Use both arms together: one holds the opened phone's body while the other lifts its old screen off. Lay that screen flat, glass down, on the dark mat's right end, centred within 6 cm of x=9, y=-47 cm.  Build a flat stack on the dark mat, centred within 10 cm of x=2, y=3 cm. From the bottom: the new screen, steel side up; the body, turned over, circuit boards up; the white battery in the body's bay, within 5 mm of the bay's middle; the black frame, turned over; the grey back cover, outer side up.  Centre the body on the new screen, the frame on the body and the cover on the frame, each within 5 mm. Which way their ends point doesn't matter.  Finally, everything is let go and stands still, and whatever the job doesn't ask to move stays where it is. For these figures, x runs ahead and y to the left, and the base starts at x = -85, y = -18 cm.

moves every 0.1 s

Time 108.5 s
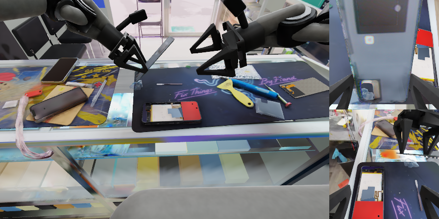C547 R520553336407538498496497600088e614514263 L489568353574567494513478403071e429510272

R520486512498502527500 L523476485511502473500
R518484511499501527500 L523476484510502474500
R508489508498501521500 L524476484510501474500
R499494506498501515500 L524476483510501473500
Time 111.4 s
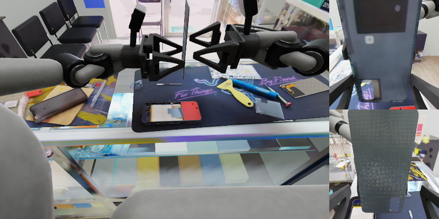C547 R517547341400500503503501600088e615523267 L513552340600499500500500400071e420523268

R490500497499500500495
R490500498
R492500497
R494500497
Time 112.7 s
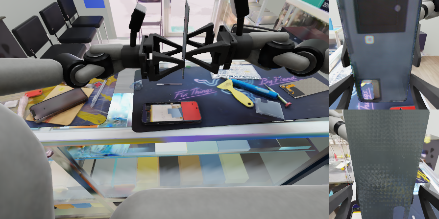C547 R513547340400501503503502600084e615524269 L513552340600499500500500400071e420523268

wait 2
R499500500
hold
R499500500500500500495
R498500500500500500495
R498500500500500500492
R499500500500500500492
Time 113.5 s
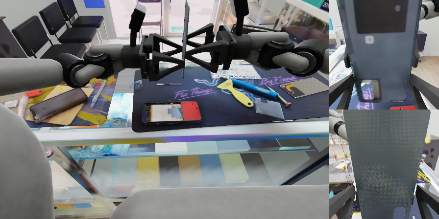C547 R513547340400500503503501600075e615524269 L513552340600499500500500400069e420523268

R499500500500500500492
R499500500500500500492 L500500500499500500506
R499500500500500500492 L499500501
R499500499500500500495 L500500500500500500506
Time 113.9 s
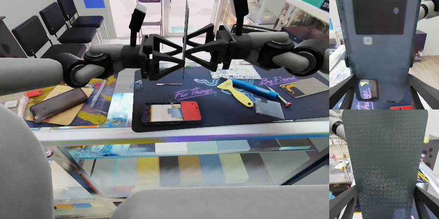C547 R513547341400500504504501600071e615524269 L513552340600499500500500400064e420523268

R499500499500499500495
R499500499500499500506 L500500500500500500506
R499500498
R499500498 L500500500500500500506
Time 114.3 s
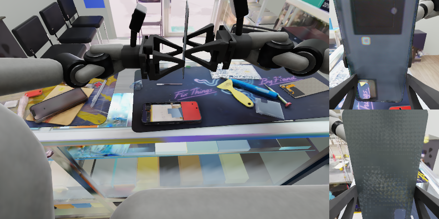C547 R513547341400501504504501600071e614524269 L514552339600500500500500400061e420523268

R499500498
R499500498
R499500498 L500500501500500500506
R499500498
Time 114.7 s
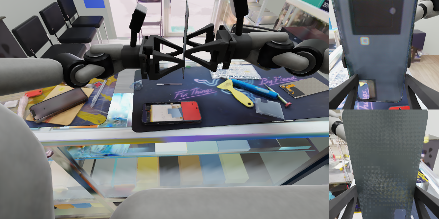C547 R513547341400501504504501600071e614524269 L514552339600500499499501400058e420523268

R499500498
R499500498 L499500502500499500506
R499500498 L499500502
R499500498 L499500502
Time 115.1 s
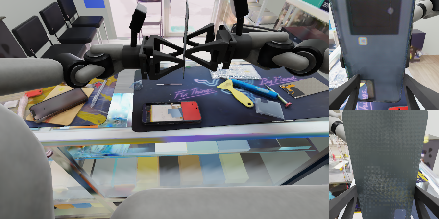C547 R513547341400501504504501600071e614524269 L514552339600500499499501400055e420523268

R499500497 L499500502500499500506
R499500497 L499500502
R499500498 L499500502
R499500497 L499500502
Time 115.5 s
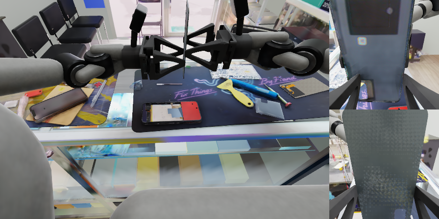C547 R513547341400501504504501600071e614524269 L514552339600500499499501400053e420523268

R498500497 L499500502
R498500497 L499500502
R498500497 L499500502500499499506
R498500497 L499500502
R498500497 L499500502
R498500497 L499499503
R498500497 L499499503
R498500497 L499500503
R498500497 L499500503
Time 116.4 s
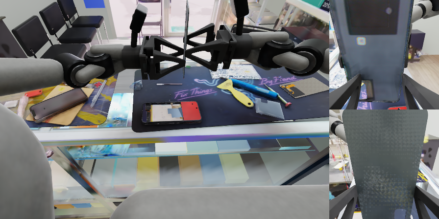C547 R513547341400501504504501600071e614524269 L514552339600500498498501400052e420523268

R498500497 L498500503499499500533
R498500497 L498500503499499500533
L499499502500499500522
R502500503 L500500500500500500505
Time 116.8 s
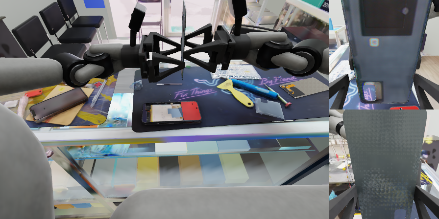C547 R512547339400500501501501600071e614524269 L513552340600499500500500400082e420523268

R504501505
R504501505
R502500503
R502500502 L495500499
R501500502 L490500499
L475501500500501503506
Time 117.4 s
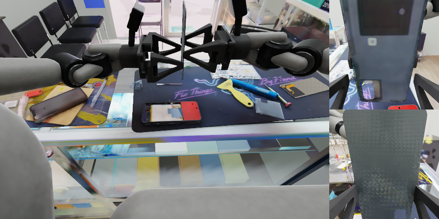C547 R512547339400500502502501600071e614524269 L512552339600500499499500400083e420522267

R500501501500501499500 L461502502501501506506
R500505498500500493500 L446503506501501514505
R498508495500499488500 L441503505501503520500
R497510493501499480500 L436501506504504524500
